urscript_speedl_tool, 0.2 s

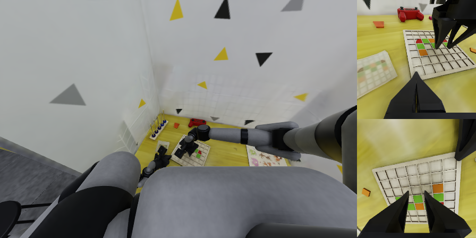R 60 619 289, -1 98 -20, -76 12 64, 35. L -54 643 276, 64 49 59, 73 -14 -67, 0. Base. Camera 664, 0 72 69, 100 0 0

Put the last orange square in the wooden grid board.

speedl(in_tool([-0.029, -0.149, 0.005, -0.10, -0.10, 0.42]), a=5) # right
rq_move(153) # right
speedl(in_tool([0.000, 0.000, 0.000, 0.00, 0.00, 0.00]), a=5) # left
rq_move(255) # left
set_base([0.000, 0.000, 0.00])
